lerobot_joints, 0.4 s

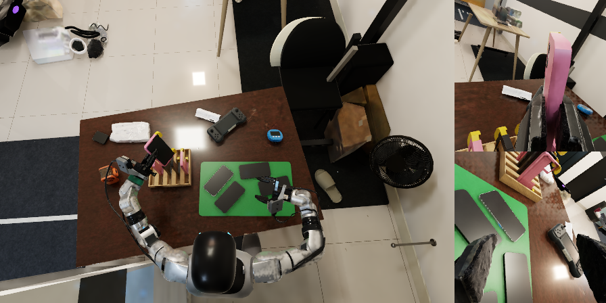R joints -30 -67 27 19 35 -50 57, 279 -145 180, 30 91 -29, 77 -5 64, 74. L joints -41 51 25 22 -48 39 -46, 401 263 266, 86 -50 10, -50 -80 32, 10. Camera 73 -29 1151, 35 1 -94, 0 -100 -1
{"right_j1.pos": -30.0, "right_j2.pos": -67.0, "right_j3.pos": 27.3, "right_j4.pos": 18.5, "right_j5.pos": 34.6, "right_j6.pos": -49.9, "right_j7.pos": 56.8, "right_grip.pos": 95, "left_j1.pos": -41.3, "left_j2.pos": 50.9, "left_j3.pos": 25.4, "left_j4.pos": 22.3, "left_j5.pos": -47.8, "left_j6.pos": 39.2, "left_j7.pos": -46.4, "left_grip.pos": 13}

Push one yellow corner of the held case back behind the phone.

{"right_j1.pos": -36.8, "right_j2.pos": -60.7, "right_j3.pos": 30.5, "right_j4.pos": 18.6, "right_j5.pos": 42.3, "right_j6.pos": -45.7, "right_j7.pos": 63.1, "right_grip.pos": 97, "left_j1.pos": -48.7, "left_j2.pos": 54.3, "left_j3.pos": 19.9, "left_j4.pos": 23.9, "left_j5.pos": -54.8, "left_j6.pos": 56.5, "left_j7.pos": -51.3, "left_grip.pos": 0}
